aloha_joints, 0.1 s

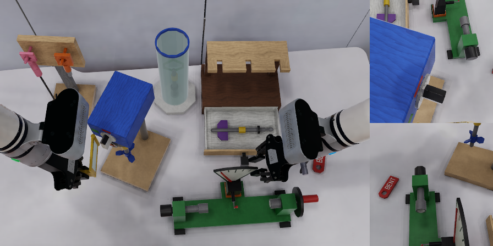R joints 41 77 62 74 98 -71 -245, 352 -131 155, 1 54 -84, 100 -3 0, 21. L joints -113 -71 69 -77 -41 -56 133, 353 201 208, -2 -28 -96, -100 9 0, 6. Camera 133 33 914, 39 -4 -92, -9 -100 0
[-1.971, -1.232, 1.196, -1.336, -0.716, -0.976, 2.317, 0.12, 0.717, 1.340, 1.080, 1.296, 1.710, -1.232, -4.273, 0.40]

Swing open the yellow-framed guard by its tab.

[-1.951, -1.265, 1.199, -1.233, -0.650, -1.038, 2.383, 0.03, 0.717, 1.340, 1.080, 1.296, 1.710, -1.232, -4.273, 0.42]
